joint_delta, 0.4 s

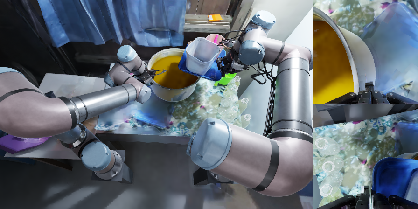R joints 67 -107 110 -92 -81 -5, 402 -286 298, 5 15 -99, 30 94 16, 5. L joints 52 -93 128 -144 -97 -73, 446 87 162, 20 -29 -94, -53 77 -35, 0. Camera -163 18 969, 50 3 -87, 2 -100 -2

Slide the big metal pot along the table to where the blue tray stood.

R500500500500500500495 L487525468491500494501
